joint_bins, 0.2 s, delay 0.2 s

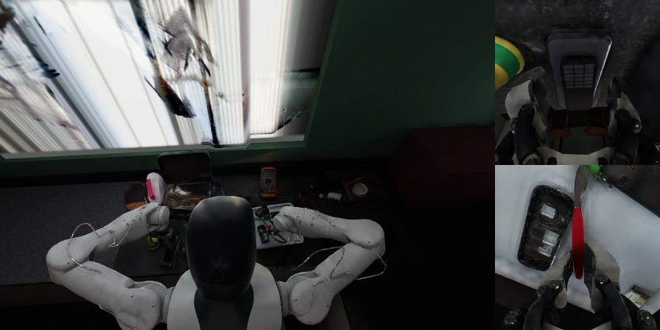R joints 37 -32 -48 -123 10 21 46, 365 -208 37, 24 18 -95, 59 -80 0, 11. L joints -35 -26 46 -112 -23 31 -65, 327 317 52, -9 0 -100, -10 -100 1, 63. Camera -126 -67 1145, 65 -3 -76, -6 -100 -1

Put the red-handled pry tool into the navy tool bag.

117 105 151 137 135 131 125 0 95 151 126 110 144 133 102 135
